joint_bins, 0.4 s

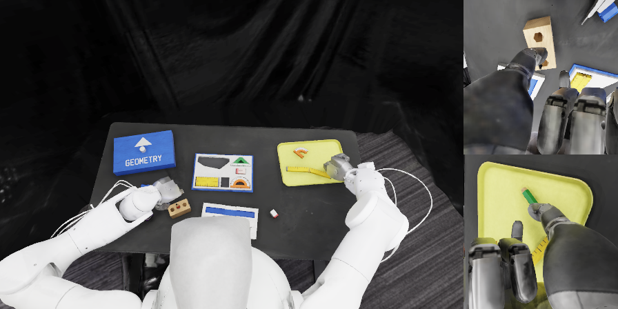R joints 97 -39 -84 51 -139 -48 -24, 549 -489 55, 63 -38 -68, -53 -85 -2, 20, tips -43 -82 197, -41 -107 196, -22 -77 99, -3 -78 93, 16 -85 82. L joints 73 -72 -1 118 -130 25 4, 383 203 113, 11 17 -98, 83 -56 0, 32, tips -49 72 198, -50 113 197, -28 75 100, -8 77 94, 9 86 86. Camera 78 -28 1154, 43 -1 -90, -1 -100 0

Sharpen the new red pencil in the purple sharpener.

128 128 128 128 128 128 128 61 128 128 128 128 128 128 128 128 128 128 128 128 128 128 128 128 130 128 134 126 133 124 85 128 128 128 128 128 128 128 128 128 128 128 128 128 128 128
